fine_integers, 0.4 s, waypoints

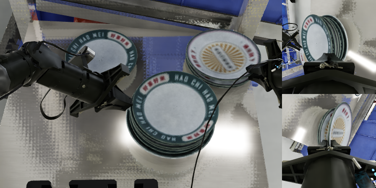R 422 -316 79, 59 48 -65, 55 35 76, 7. L 303 -6 119, 9 -73 -67, -13 66 -74, 0. Camera -126 -13 762, 57 -4 -82, -1 -100 4
42238,-31566,7892,11913,22918,10932,679,30319,-643,11855,-2459,28389,-12592,0

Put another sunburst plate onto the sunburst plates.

42441,-31373,6909,11111,22640,11278,0,30472,32,11097,-2477,28047,-12822,0
